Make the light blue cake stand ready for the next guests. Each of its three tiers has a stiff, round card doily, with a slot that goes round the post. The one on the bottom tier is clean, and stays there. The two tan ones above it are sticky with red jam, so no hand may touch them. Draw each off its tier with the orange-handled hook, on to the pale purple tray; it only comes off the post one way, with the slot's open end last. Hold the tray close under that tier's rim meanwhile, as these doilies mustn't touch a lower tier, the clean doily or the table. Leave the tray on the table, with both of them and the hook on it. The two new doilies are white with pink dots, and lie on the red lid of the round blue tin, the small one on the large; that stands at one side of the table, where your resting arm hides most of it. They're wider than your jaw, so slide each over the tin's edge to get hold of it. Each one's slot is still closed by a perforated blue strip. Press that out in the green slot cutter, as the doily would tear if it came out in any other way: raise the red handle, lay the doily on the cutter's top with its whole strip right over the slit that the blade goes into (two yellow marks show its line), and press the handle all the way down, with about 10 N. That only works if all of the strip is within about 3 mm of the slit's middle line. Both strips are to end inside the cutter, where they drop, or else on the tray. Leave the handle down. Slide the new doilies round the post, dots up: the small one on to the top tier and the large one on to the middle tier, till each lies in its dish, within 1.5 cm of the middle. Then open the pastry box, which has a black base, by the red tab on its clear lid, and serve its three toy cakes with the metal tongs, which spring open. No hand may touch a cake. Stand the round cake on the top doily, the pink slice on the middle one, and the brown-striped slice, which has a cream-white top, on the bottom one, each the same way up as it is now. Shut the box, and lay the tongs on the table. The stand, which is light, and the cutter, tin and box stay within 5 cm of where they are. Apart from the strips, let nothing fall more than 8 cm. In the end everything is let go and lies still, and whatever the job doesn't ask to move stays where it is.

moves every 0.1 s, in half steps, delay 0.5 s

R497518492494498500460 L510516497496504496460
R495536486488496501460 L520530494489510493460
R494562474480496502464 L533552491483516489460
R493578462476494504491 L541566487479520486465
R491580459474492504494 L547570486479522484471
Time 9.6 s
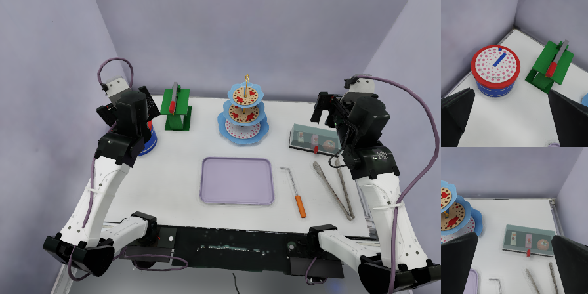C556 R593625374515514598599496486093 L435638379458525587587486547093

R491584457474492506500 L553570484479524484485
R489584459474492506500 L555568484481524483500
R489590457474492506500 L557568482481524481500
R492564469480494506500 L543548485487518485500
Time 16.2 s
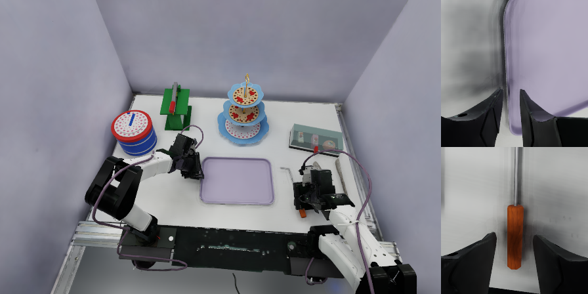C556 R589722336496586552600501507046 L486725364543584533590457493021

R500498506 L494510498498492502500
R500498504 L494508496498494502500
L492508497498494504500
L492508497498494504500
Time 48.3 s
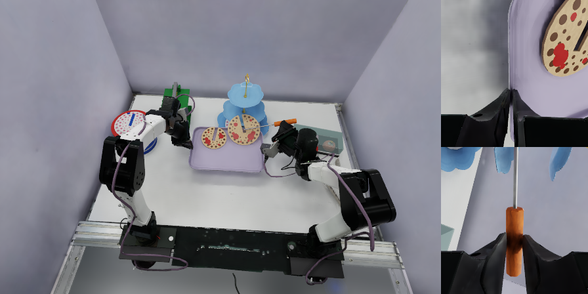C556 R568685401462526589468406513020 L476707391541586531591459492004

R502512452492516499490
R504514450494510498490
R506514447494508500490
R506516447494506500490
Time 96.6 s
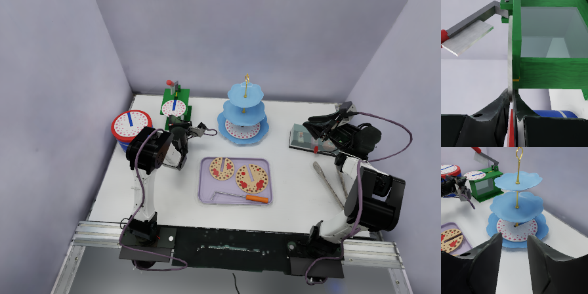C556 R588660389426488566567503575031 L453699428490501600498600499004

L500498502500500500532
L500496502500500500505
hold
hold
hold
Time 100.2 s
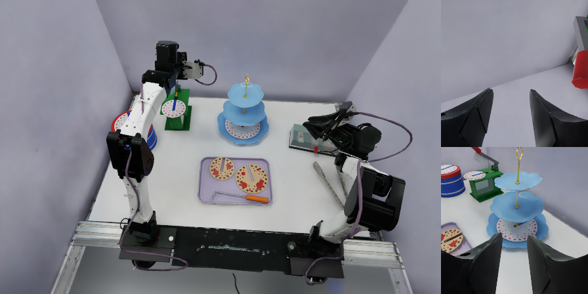C556 R588660389426488566567503575031 L455642447501540591496591460046

L502536532494498496500
L502540532494498496500
L502536526494498498500
L504536520494498498500
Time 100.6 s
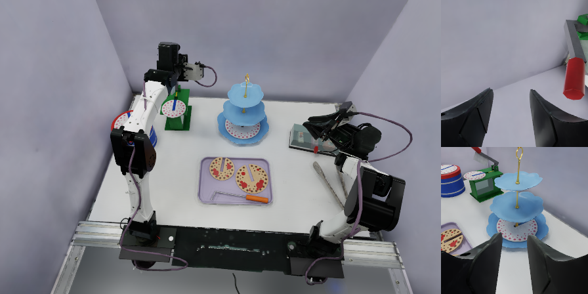C556 R588660389426488566567503575031 L456646450501544590496590456046

L503530518494498498500
L503528516
L503528516
L503530516
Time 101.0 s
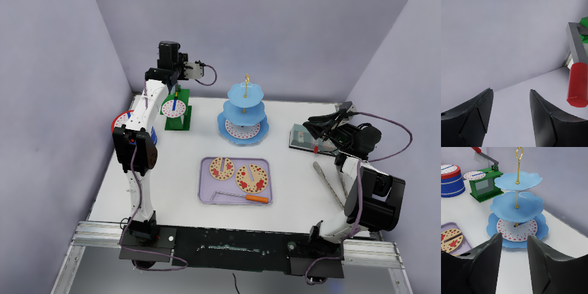C556 R588660389426488566567503575031 L456647452501544590496590456046

L503528514
L501520508
L500508502
L500494498
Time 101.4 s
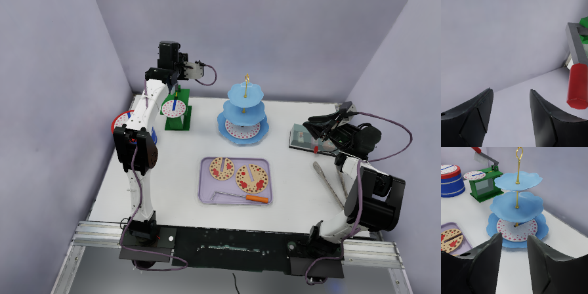C556 R588660389426488566567503575031 L456648453501544590496590456046

L500492498
L500492500
L500492500
L500492500
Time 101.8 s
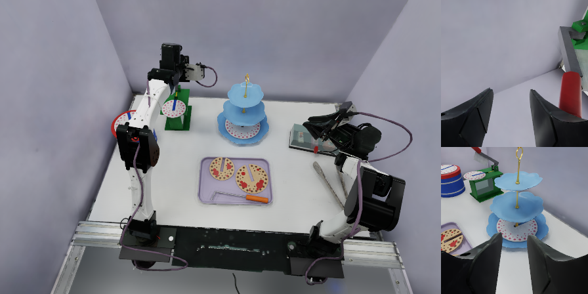C556 R588660389426488566567503575031 L456652455501547588497588453046

L500492500
L500492500
L500494498
L500496498
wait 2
L499508492
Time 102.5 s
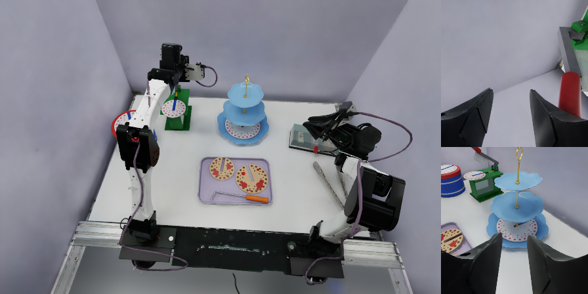C556 R588660389426488566567503575031 L456652455501547588497588453046

L499516486502500498500
L500542468492500499500
L498550452482500499500
L498538450482500497500
L495552440470500498500
L497576430456500499500
L497580436456500501500
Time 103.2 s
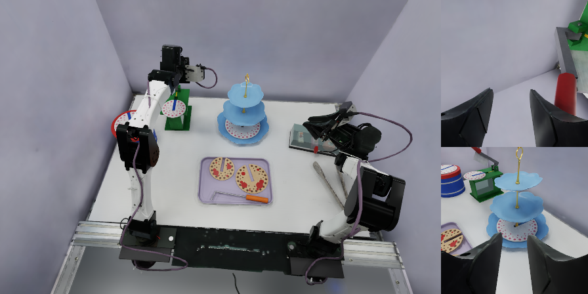C556 R588660389426488566567503575031 L456657453501550587497587450046

L501590436452502500500
L503590440450502500500
L506598447452504500500
L509602459456504499500
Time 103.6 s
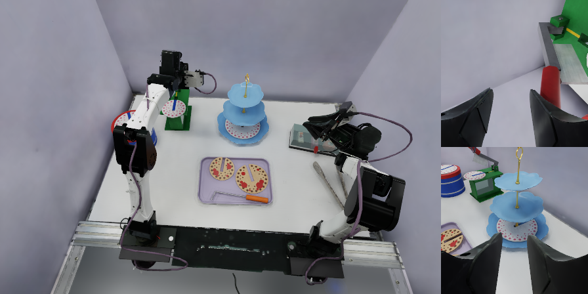C556 R588660389426488566567503575031 L455659449500553585498584447046

L511620463456504497500
L511638459452504498500
L512642453452504496500
L512640451454504498500
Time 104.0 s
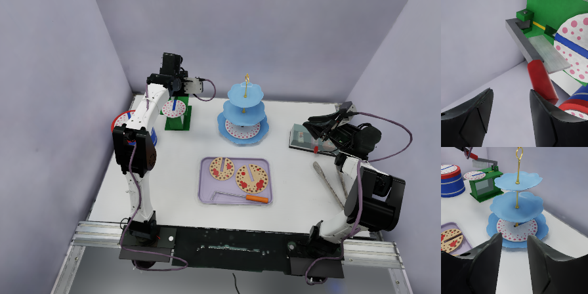C556 R588660389426488566567503575031 L454667442499567575498575433046

L510634451456504497500
L510628453458504497500
L511616455460504497500
L509608455462504497500
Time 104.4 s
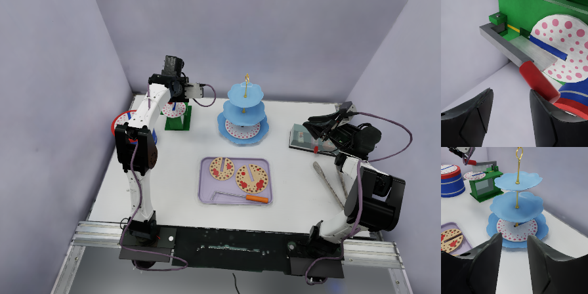C556 R588660389426488566567503575031 L454676439500575566498566425046

L510614453460504497500
L510618451460504497500
L510624449458504497500
L510630447456504495500
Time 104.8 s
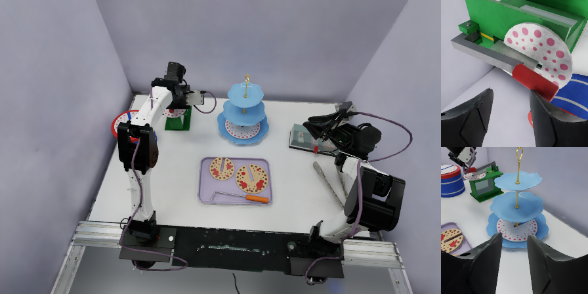C556 R588660389426488566567503575031 L455684437500581559498559419046

L510634443454504496500
L510634443452504498500
L510634443452504498500
L509634441452504498500
L509634441452504498500
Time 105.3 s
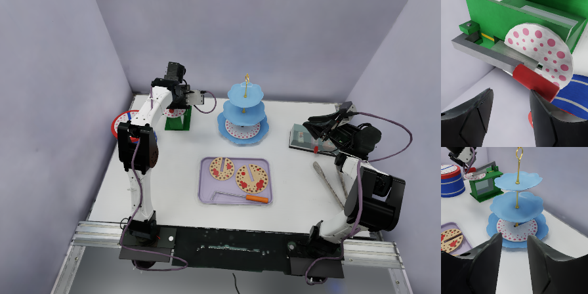C556 R588660389426488566567503575031 L455684437501580560498560420046

L509634441452504498500
L509634441452504498500
L509634441452504498500
L509634441452504498500
L509634441452504498500
L509634441452504498500
L509634441452504498500
L509634441452504498500
L509634441452504498500
L500500500500500500500
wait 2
L500506498
L500494496494500500495
L500484494490500501495
L501470488486500501500
L500476480478500500500
L502488478488500501500
L505496482500500500500
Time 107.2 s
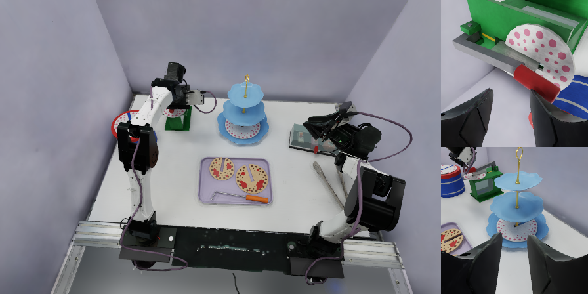C556 R588660389426488566567503575031 L455684438501580560498560420045

L510508475514500499500
L514488477532498498500
L522460472548498496500
L526440476560498495500
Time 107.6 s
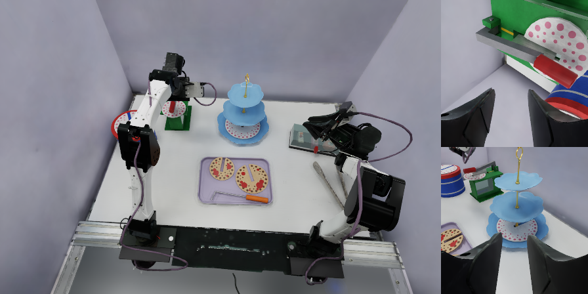C556 R588660389426488566567503575031 L455673440501578562499562422042

L526444470564498495500
L521456466564496495500
L519466464562496495500
L519466464562496495500
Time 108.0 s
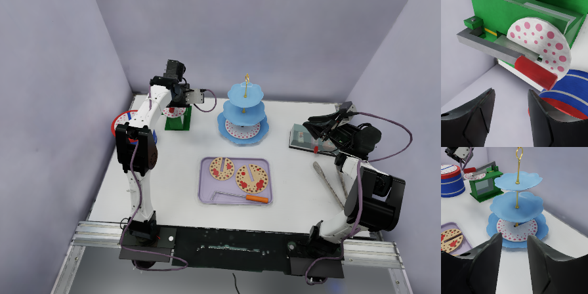C556 R588660389426488566567503575031 L456680433500577563499563423042

L518466469562496495500
L516466471562496495500
L512468479562498495500
L509468481564498495500
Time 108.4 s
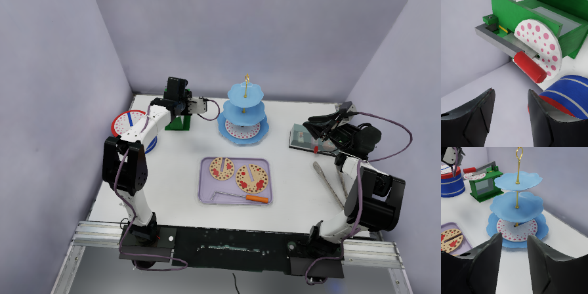C556 R588660389426488566567503575031 L459677426501562578499578438042

L507470483568498495500
L505466484572498494500
L503486486570498495500
L501512488566498497500
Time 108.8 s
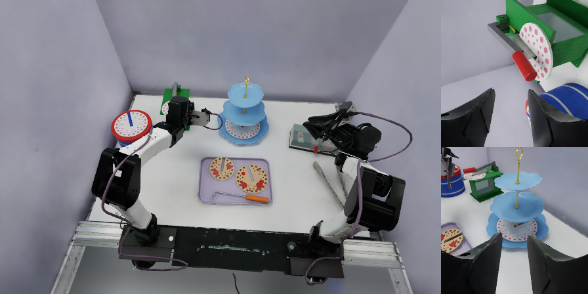C556 R588660389426488566567503575031 L462679419502540591501591460042

L499540492548498502500
L500538496534500503500
L502522498526500502500
L500498494522500500500
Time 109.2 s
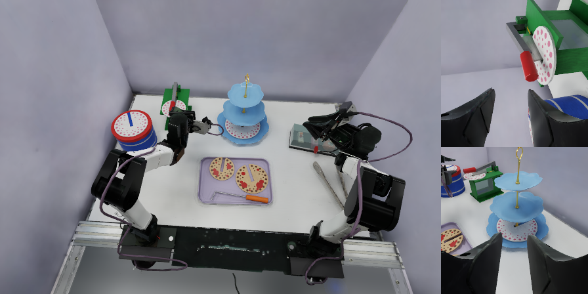C556 R588660389426488566567503575031 L462680416502518598502598482042

L498508498512500501500
L496518502504500504500
L496528506
L497532508496500506500
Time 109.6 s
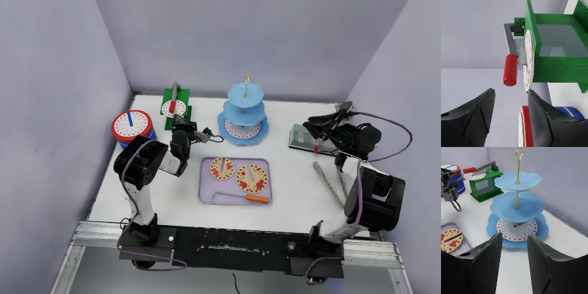C556 R588660389426488566567503575031 L462691417502502600501600498042

L499524510496500506500
L499514512
L499512512
L499518512498500504500
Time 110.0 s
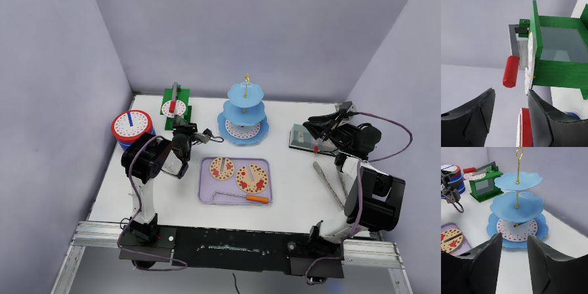C556 R588660389426488566567503575031 L463693417502497600501600503042

L499518512
L499510512
L499508510
L498506506
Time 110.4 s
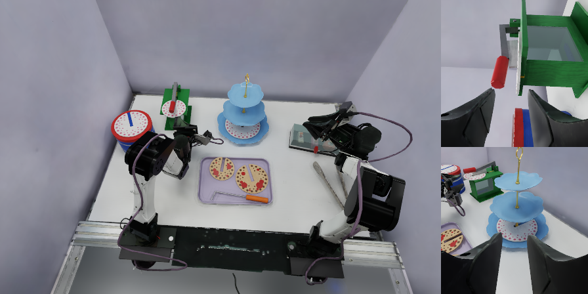C556 R588660389426488566567503575031 L463696418501499600500600501042

L500504504
L500502504
L502502504
hold
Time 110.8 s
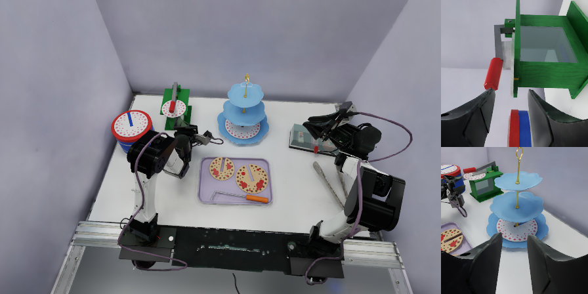C556 R588660389426488566567503575031 L462699420501500600500600500042

hold
L500496502
hold
hold
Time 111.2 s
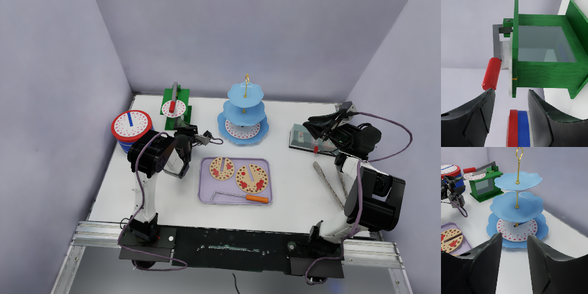C556 R588660389426488566567503575031 L462699420501501600499600499042

hold
hold
hold
L501504510498502500500
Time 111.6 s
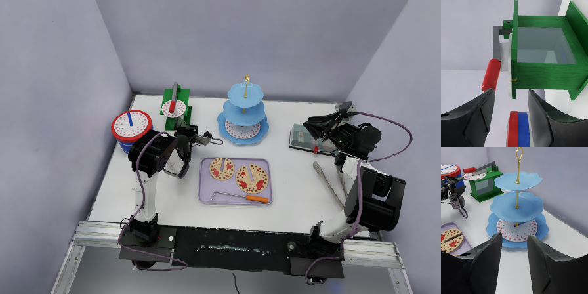C556 R588660389426488566567503575031 L462699420502500600498600500042

L502506522496502500500
L502506520
L500510522
L499514518492500503500
L498516520492500503500
L497518514492500503500
L497518512492500503500
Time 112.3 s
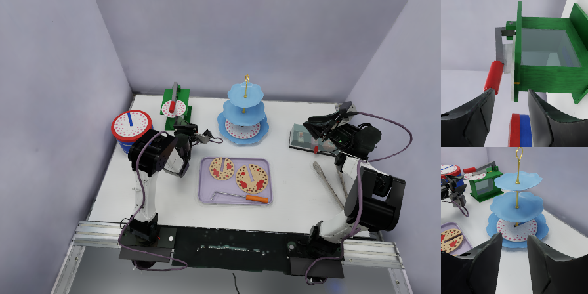C556 R588660389426488566567503575031 L462698422502498600499600502042

L499518512492500503500
L499514518494500502500
L497514518494500502500
L497516512494500502500
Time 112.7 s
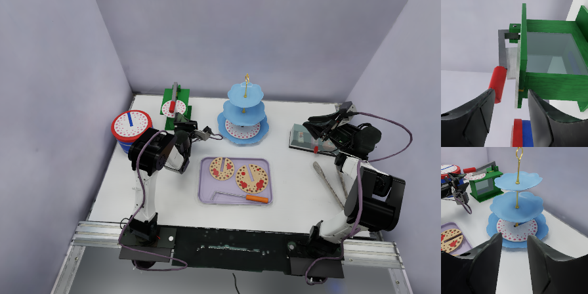C556 R588660389426488566567503575031 L462697425502497600499600503042

L498518504492500503500
L500518502492500503500
L502516500492500503500
L502514500492500503500
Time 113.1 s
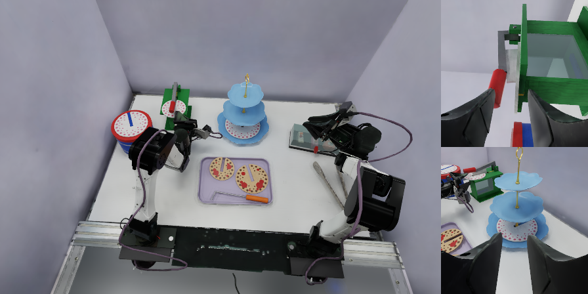C556 R588660389426488566567503575031 L462697428502496600499600504042

L502514500494500502500
L502508500
hold
hold
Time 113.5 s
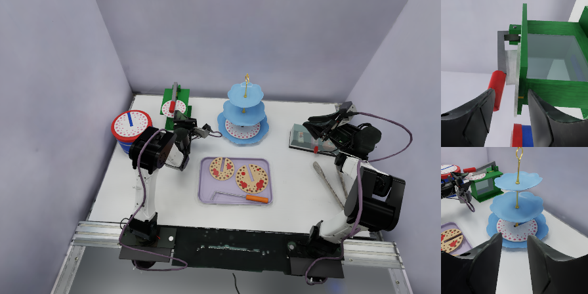C556 R588660389426488566567503575031 L461697428501497600499600503042

hold
hold
hold
L500498500500500500465
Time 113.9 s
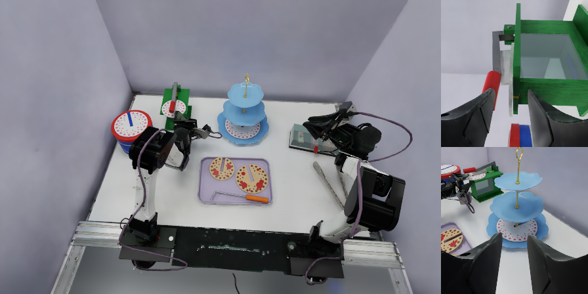C556 R588660389426488566567503575031 L461699429501500600498600500042

L498498500500500500465
L498498500500500500477
hold
hold
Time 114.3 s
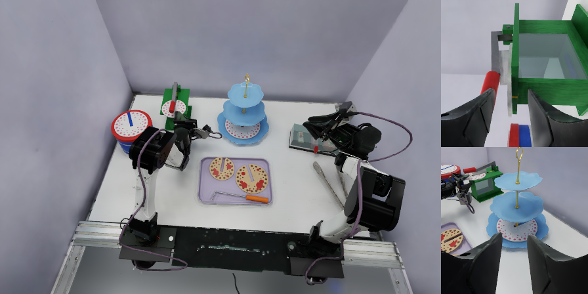C556 R588660389426488566567503575031 L461699429501500600498600500042

hold
hold
hold
hold
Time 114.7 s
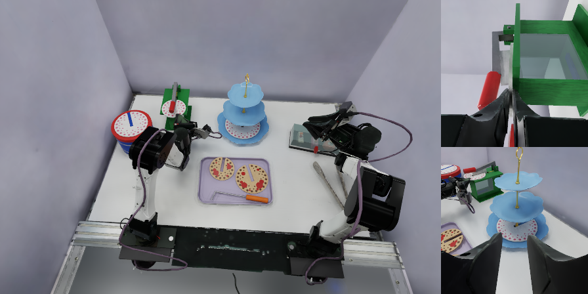C556 R588660389426488566567503575031 L461699429501500600498600500004

hold
L499496488498498498500
L498492478498496498500
L495490456
L491486437502494496500
L494488424502496496500
L496488422504496496500
L502492426504498496500
L509498429502500496500
L538500443498508496500
L561502455496514496500
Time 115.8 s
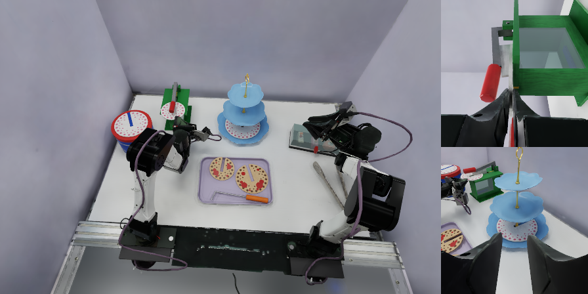C556 R588660389426488566567503575031 L461699424501502600497600498004

L570502467494518496500
L576504470490520497500
L578502470488522499500
L572502472488520499500
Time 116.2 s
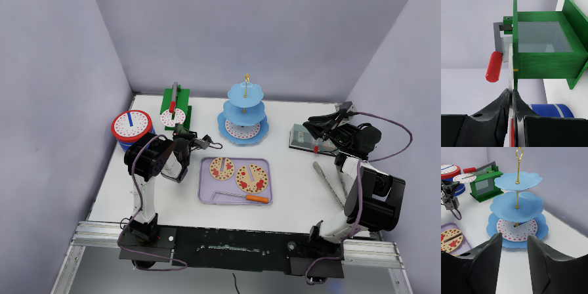C556 R588660389426488566567503575031 L463699413503503600496600497004

L584482469486524499500
L592462469486528499500
L604430468488534497500
L610406469493536492500
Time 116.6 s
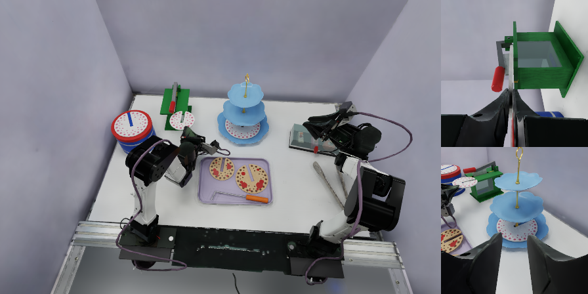C556 R588660389426488566567503575031 L474698409512504599496600496004

L610402467493534492500
L608410466492534495500
L606414468494534494500
L602408472495532492500
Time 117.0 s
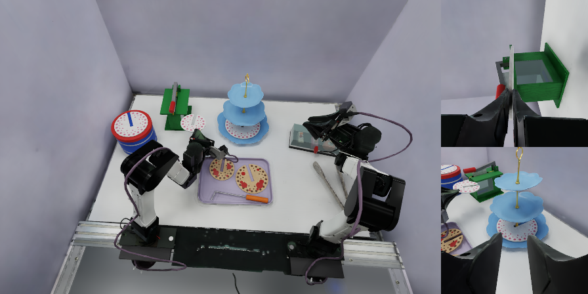C556 R588660389426488566567503575031 L489694404527511596494599490004

L588424493499524490500
L577436510503518490500
L561468533503510492500
L552500546500504494500
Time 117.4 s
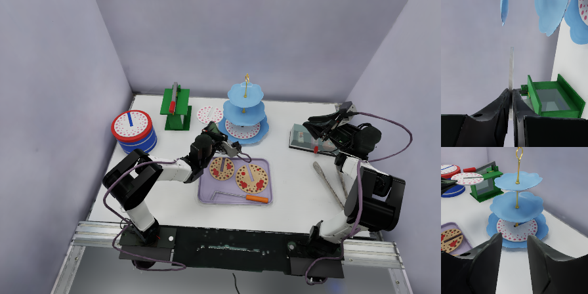C556 R588660389426488566567503575031 L503679400542510590496600491004

L539518541
L529516536
L524502530
L521496533504500494500
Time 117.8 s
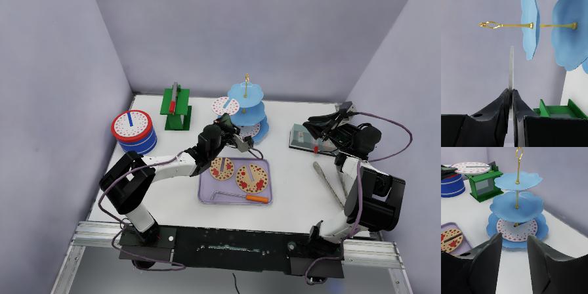C556 R588660389426488566567503575031 L517664400553505584500600494004

L516498531502500494500
L510498523502498494500
L510494519504498494500
L510494519504498494500
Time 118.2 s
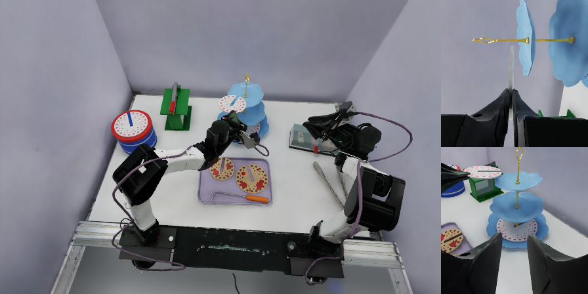C556 R588660389426488566567503575031 L523668405555508583498600491004

L512496521504498494500
L512496523504498494500
L510492521504498494500
L505488518503498492500
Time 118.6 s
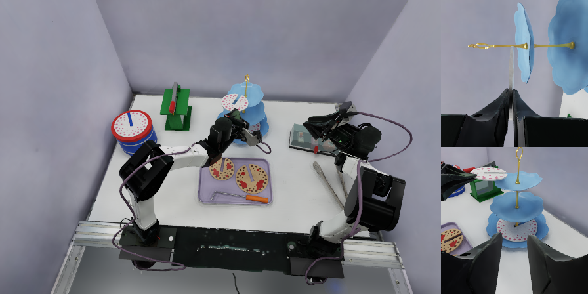C556 R588660389426488566567503575031 L525670408555509583498600491004

L501488514503498492500
L501488512504500494500
L501490510504500494500
L501490510504500494500
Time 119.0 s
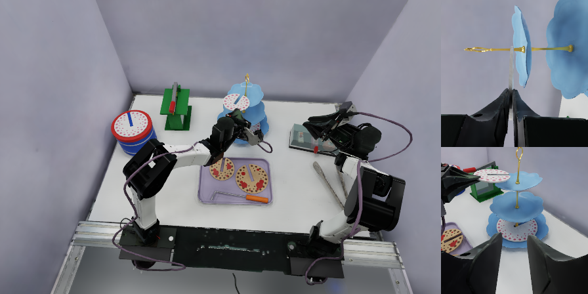C556 R588660389426488566567503575031 L527671410554509583498600490004

L503490508504498494500
L503490508504498494500
L502488506504498494500
L498488502504498494500
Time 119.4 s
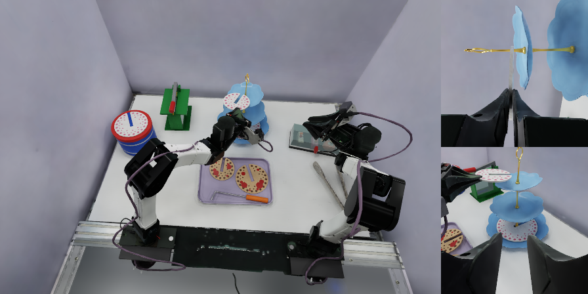C556 R588660389426488566567503575031 L527671411554509583498600491004

L498490500
L498494500
hold
hold
